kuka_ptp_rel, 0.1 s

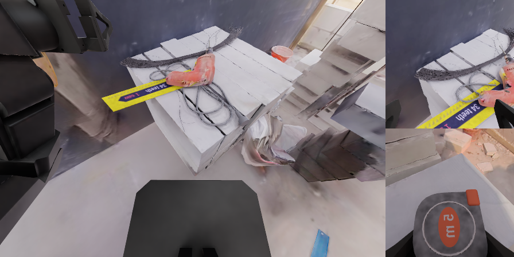R joints -68 97 110 -44 -134 -18 9, 211 -951 646, 11 -80 -59, -99 -13 -1, 61. L joints 37 -37 -18 139 22 38 -89, 518 244 835, 94 -9 -32, -8 -100 2, 99. Torso joints 240. Base. Camera 218 23 943, 50 0 -87, 0 -100 1

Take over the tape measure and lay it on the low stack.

R: PTP_REL {A1 2.69, A2 0.27, A3 -2.80, A4 -0.37, A5 0.00, A6 -0.20, A7 0.22}
R: GRIP(44.0)
L: PTP_REL {A1 1.72, A2 -1.35, A3 -1.91, A4 0.07, A5 0.52, A6 1.80, A7 0.00}
SET_torso({t1 -1.5})
